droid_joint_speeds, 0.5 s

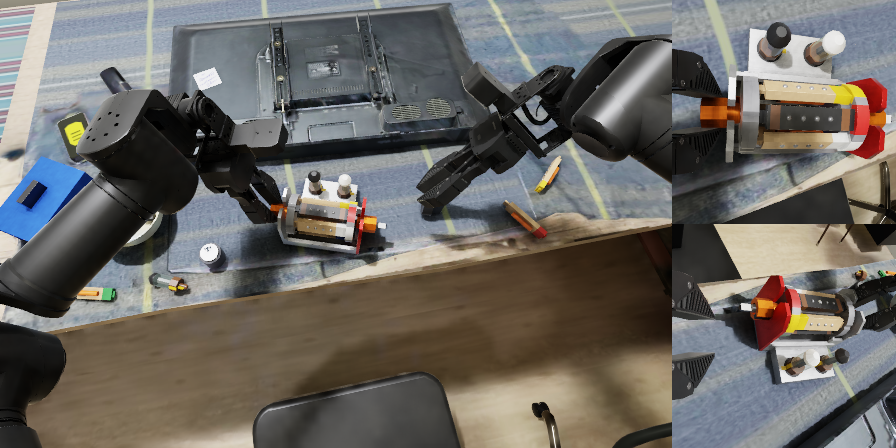R joints -79 -62 76 -97 -55 54 63, 460 -187 97, -11 63 -77, 88 -29 -37, 32. L joints -76 36 -74 -85 4 31 -87, 494 98 65, -12 -29 -95, -95 30 3, 29. Camera 184 30 691, 38 -7 -92, -17 -98 0

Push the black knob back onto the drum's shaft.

[0.40, -0.63, -0.01, -0.49, 0.10, -0.82, -0.65, 0.70, 0.00, 0.00, 0.00, 0.00, 0.00, 0.00, 0.00, 1.00]
